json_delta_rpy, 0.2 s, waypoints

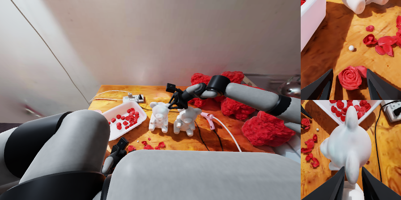R 436 -45 193, 9 60 -80, 99 -15 0, 27. L 262 173 20, 66 -50 -56, -61 -80 -1, 52. Base. Camera 64 61 621, 69 1 -72, 2 -100 1

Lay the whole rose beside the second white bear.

{"right": {"position": {"x": 0.7, "y": -2.1, "z": -2.5}, "grip": 0.49}, "left": {"position": {"x": -1.0, "y": 0.1, "z": 0.9}, "rotation": {"roll": 0.0, "pitch": 0.2, "yaw": -0.1}, "grip": 0.51}, "base": {"forward": -0.1, "left": 0.0, "turn_left": 0.0}}
